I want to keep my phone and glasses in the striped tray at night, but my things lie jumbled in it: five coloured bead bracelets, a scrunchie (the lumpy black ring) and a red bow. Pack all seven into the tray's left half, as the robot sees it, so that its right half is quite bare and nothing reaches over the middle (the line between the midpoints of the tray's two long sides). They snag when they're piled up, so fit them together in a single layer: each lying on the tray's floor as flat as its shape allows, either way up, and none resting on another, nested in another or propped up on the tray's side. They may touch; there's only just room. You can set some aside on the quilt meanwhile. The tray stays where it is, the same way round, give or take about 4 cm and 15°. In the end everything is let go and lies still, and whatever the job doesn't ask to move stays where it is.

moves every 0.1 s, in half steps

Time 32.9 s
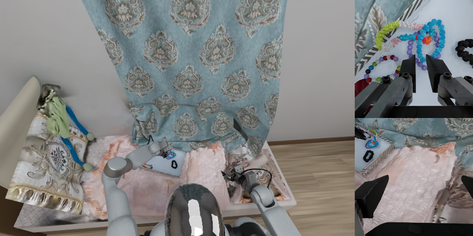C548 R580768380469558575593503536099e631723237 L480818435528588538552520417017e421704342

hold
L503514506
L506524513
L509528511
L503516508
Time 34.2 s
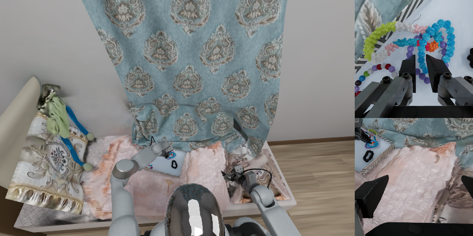C548 R580768380469558575593503536099e631723237 L483826439528588539552520417017e429712343

L502504502500500500494
L500500502502500500494
L502500500502500500491
L502502498500500500493
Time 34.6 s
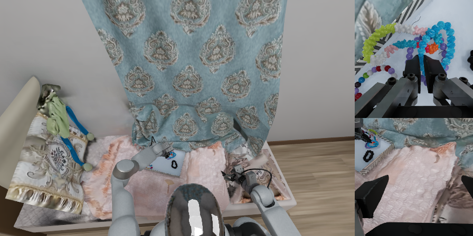C548 R580768380469558575593503536099e631723237 L483826439528588539553520417009e429712342

L498502498500500500494
L498502500500500500495
L498502500500500500495
L498502500500500500495
L500500500500500500504
L500482500
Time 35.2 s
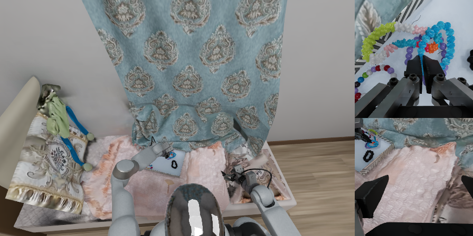C548 R580768380469558575593503536099e631723237 L483826439528588539553520417007e428712342

L500464498
L481458493498490500500
L463462487496478499500
L448484477492472499500
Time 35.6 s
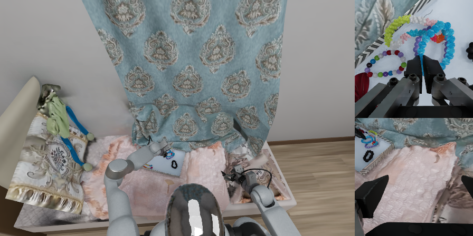C548 R580768380469558575593503536099e631723237 L478820438524589540560519422007e422708341

L447498475490472499500
L443504475490470499500
L441508474490468499500
L441510472490468499500
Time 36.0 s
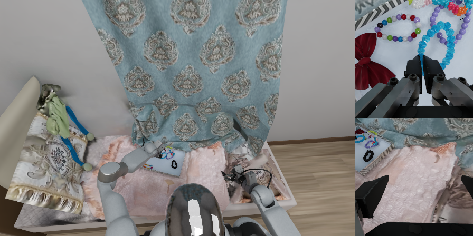C548 R580768380469558575593503536099e631723237 L464820433514592538578513439007e414708336

L441508474490468499500
L445506477492472499500e479488491
L454506482494476499500e486480498
L459502487496482501500
